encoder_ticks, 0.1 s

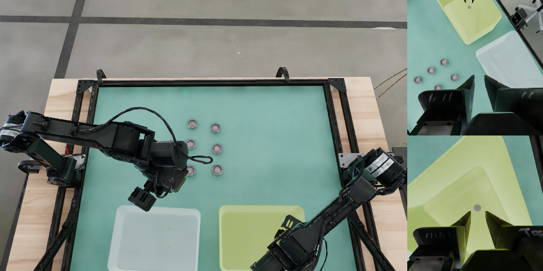R joints 40 113 81 -59 1 -108, -226 -186 39, 3 -2 -100, -84 54 -4, 28. L joints -8 92 85 -64 9 22, -74 113 189, -19 -30 -94, -85 52 1, 18. Camera -300 12 1017, 41 1 -91, 0 -100 -1
2498,3336,2967,1377,2057,823,28,1962,3099,3012,1324,2150,2299,18

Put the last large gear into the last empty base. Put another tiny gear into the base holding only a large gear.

2498,3336,2967,1377,2056,823,28,1952,3117,3014,1324,2145,2290,18
